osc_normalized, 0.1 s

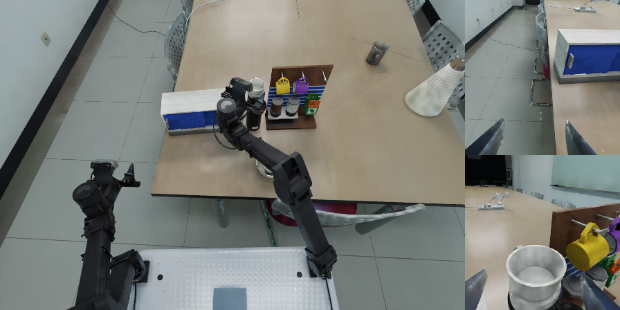R 574 -109 250, 82 -57 0, -57 -82 1, 86. L 313 348 179, 96 -8 -27, -8 -100 1, 57. Camera -88 -31 921, 50 0 -87, -3 -100 -2

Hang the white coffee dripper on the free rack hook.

[0.035, -0.031, -0.007, 0.000, 0.000, -0.026, -0.96, 0.000, 0.000, 0.000, 0.000, 0.000, 0.000, -0.34]
